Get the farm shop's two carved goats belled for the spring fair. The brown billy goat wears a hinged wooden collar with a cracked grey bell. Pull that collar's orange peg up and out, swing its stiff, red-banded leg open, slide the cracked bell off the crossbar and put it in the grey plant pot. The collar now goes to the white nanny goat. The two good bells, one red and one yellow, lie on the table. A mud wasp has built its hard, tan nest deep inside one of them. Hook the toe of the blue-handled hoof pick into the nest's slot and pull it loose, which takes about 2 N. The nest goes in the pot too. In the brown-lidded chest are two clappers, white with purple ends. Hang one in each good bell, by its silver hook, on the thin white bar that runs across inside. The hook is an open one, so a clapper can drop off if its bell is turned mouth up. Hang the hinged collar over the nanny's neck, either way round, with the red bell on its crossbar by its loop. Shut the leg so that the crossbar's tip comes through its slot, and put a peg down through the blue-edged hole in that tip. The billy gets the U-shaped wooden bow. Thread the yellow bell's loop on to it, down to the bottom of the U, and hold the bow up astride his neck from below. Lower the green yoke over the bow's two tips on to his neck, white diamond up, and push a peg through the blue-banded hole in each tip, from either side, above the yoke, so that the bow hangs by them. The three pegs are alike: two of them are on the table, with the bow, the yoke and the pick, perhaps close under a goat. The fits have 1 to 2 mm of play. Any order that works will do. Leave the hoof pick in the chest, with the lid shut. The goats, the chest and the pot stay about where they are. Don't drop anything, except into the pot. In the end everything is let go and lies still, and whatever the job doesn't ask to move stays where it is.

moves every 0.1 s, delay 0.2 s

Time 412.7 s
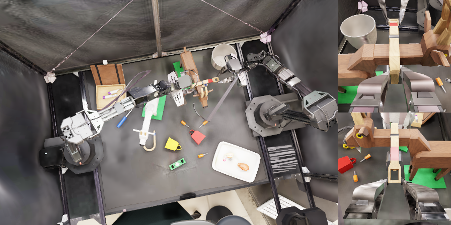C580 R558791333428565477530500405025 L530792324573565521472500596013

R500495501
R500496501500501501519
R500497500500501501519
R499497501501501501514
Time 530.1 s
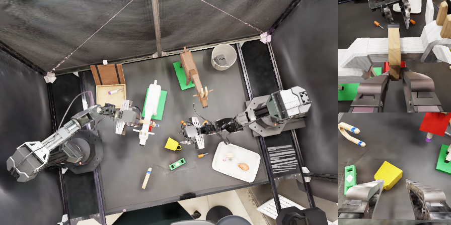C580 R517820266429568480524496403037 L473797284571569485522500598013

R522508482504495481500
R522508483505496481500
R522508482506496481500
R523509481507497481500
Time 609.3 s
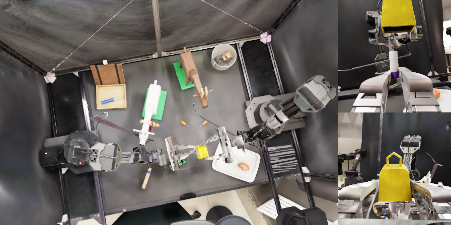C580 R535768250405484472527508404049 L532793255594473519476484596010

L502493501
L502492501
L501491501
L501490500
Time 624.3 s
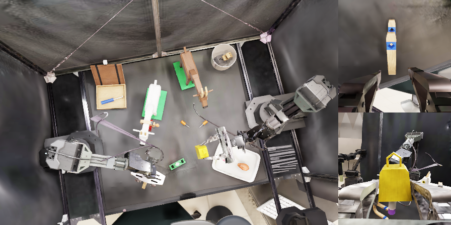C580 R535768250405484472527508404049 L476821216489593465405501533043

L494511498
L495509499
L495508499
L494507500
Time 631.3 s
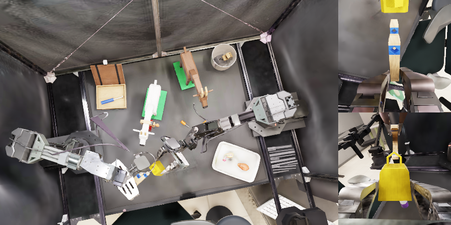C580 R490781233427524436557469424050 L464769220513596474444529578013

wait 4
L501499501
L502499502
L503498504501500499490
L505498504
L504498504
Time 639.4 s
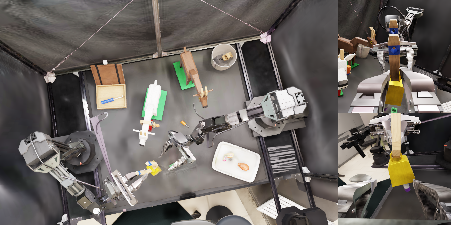C580 R498780239427525436557470423056 L480767232581507558443526578013

R521531499506502496500 L497492490499502504490
R521532497506502495500 L496483486498504507490
R522535498507502495500 L495475482497506510490
R519532498506501495500 L496477483496505509490
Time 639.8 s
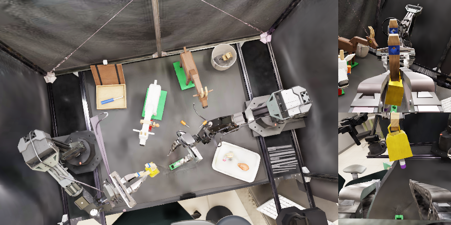C580 R506790241426532441554476419049 L478765230582511556443522579013

R519533498507501495500 L498475492496506510490
R521538500508502495500 L501471502497506513490
R518533500506502495500 L503474505496505510490
R517533499506501494500 L509479517496503509490
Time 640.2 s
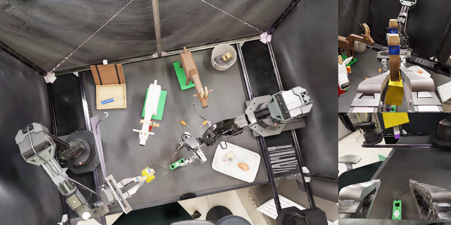C580 R512799241426540446552483416049 L477756226584524549447515583013

R517538501508501493500 L513482526497503511490
R517540501508501493500 L515483529497502510490
R519542500508501493500 L518487532496502509490
R519543501509501493500 L521492531497503509490
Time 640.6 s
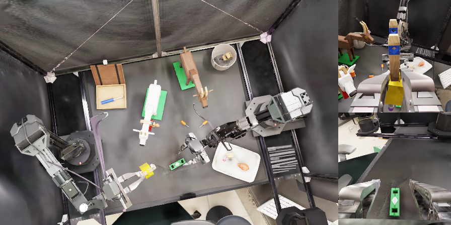C580 R516806242426545450550487415049 L479751233582535546448510585013

R519543501509501492500 L522494533497502509490
R519543502509501492500 L524497533497502508490
R518542503510501492500 L526499532497502507490
R518540503509501492500 L526501530497502506490
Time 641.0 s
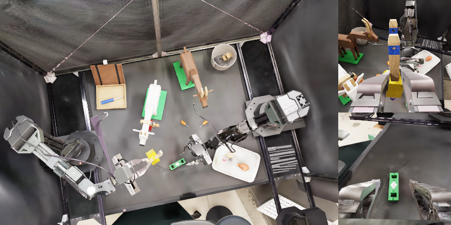C580 R520817242428553456549494413049 L485751244577546543450504586013

R516533502507501493500 L527505530497502506490
R513527502505501494500 L527508530497503506490
R512524502504500495500 L528509531497503505490
R510519502503500496500 L527510531496502505490
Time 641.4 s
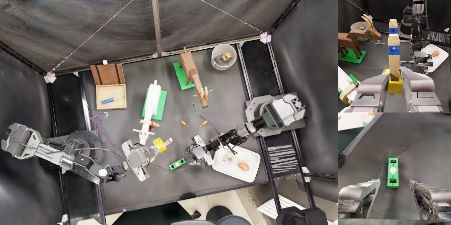C580 R524826243430561462547500412049 L493754257572556540452499588013

R509516501502499496500 L526512531496503505490
R508513500502499497500 L524512530496503505490
R507512501502499497500 L521514531496503504490
R507512501502499497500 L519515532496503504490
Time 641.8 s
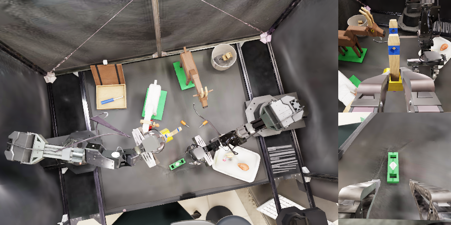C580 R525828243431562463547500412049 L500761268567565536456496590013

R507511500501499497500 L517514529496503503490
R506509500 L514515530496502503490
R504505499 L511516530496503504490
R502503500 L510517531496503504490
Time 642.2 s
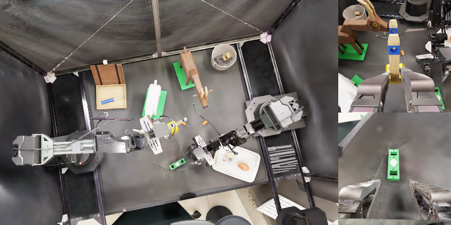C580 R526829243432564463548501412049 L503769277563571531460495592013

L507518532496503504490
L505518532496503503490
L504519531495503503490
L504518533495503502490
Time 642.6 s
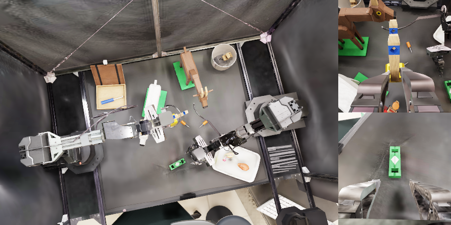C580 R527831243433564463548500412049 L503780288556579525467494594013

L504517534496504502490
L505514532496503502490
L507513534496503501490
L510512535496504501490
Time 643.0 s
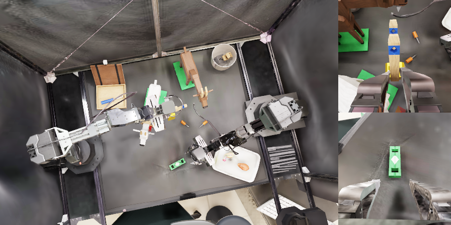C580 R527831243433564463548500412049 L502789297551584518473496596013

L511510534497504500490
L513507533498503499490
L514502529499502497490
L514499525499502496490
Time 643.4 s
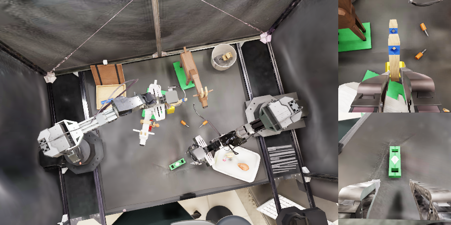C580 R527831243433564463548500412049 L503797308546588510481498598013

L514496522499501496490
L512496520499500497490
L511493517500500496490
L510492514501500496490
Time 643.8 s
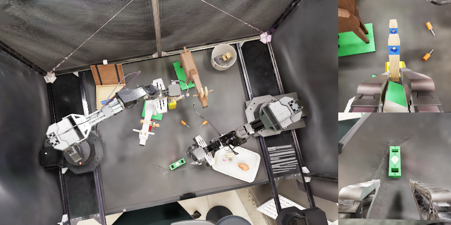C580 R527831243433564463548500412049 L506801314545589507485500599013

L510492514501500496490
L511491514501500496490
L511491514500499496490
L510490514501499495490
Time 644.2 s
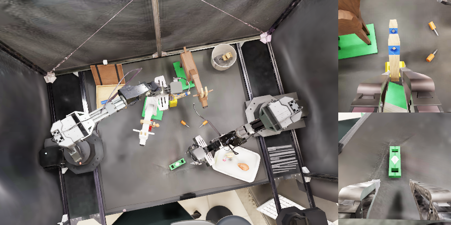C580 R527831243433564463548500412049 L507802317545589506487500599013

L508490511501499495490
L507489509501499495490
L507488508501498495490
L508487508501498495490
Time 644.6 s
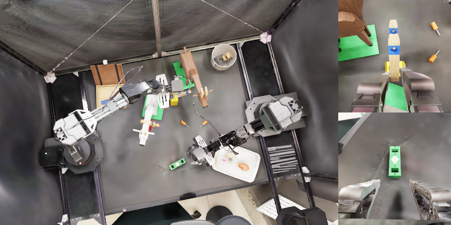C580 R527831243433564463548500412049 L508803318545589505488501599013

L507488508501498495490
L507488508501498495490
L504491506501499497490
L503493504
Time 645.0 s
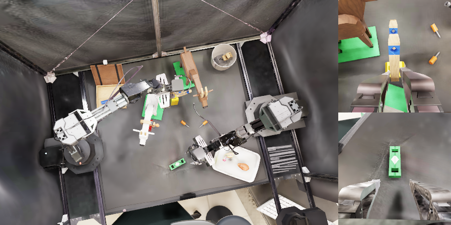C580 R527831243433564463548500412049 L509802319547588506487501599013

L502495502
L501498500
hold
hold
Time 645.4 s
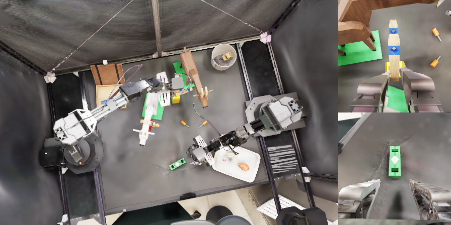C580 R527831243433564463548500412049 L509800320548587506486500599013

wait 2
L503499500
L505498501
L511499504
L515501504
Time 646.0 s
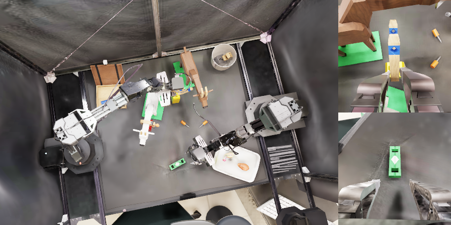C580 R527831243433564463548500412049 L510799321549587507487500599013

L518502505
L520502503
L518501501
L516501499499501500490
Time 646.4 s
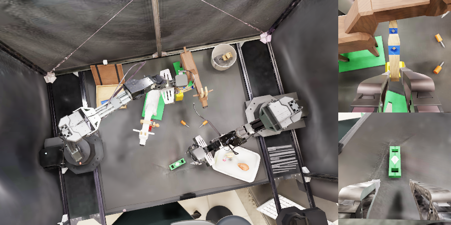C580 R527831243433564463548500412049 L515799324549587507486500599013

L512500499500501498490
L510500497500500496490
L511498498501500493490
L511499497501501491490
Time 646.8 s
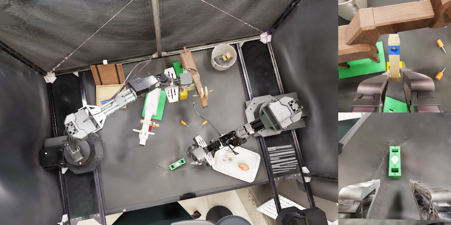C580 R527831243433564463548500412049 L519799325551586507486500599013

L510500496501501489490
L508499497501500488490
L507497498502499487490
L506493499502499487490
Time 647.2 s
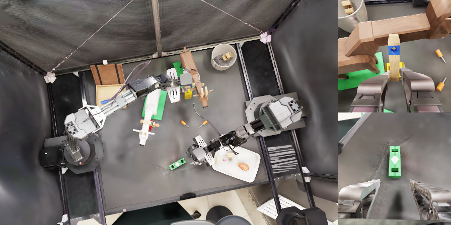C580 R527831243433564463548500412049 L524799325561579508488499599013

L504493500501498487490
L504492499501498487490
L503492499501498488490
L502493499501497490490
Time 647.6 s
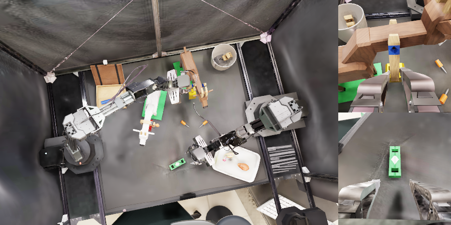C580 R527831243433564463548500412049 L527799325572568510488498599013

L501493499500497490490
L501493498500498491490
L501493498500497491490
L500492498500497490490
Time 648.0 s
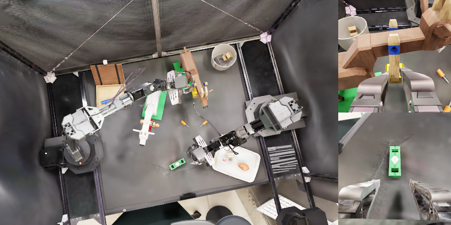C580 R527831243433564463548500412049 L529798325579560512487497599013

L500493497500497490490
L501492497499497491490
L501491496499496491490
L500491496499496492490
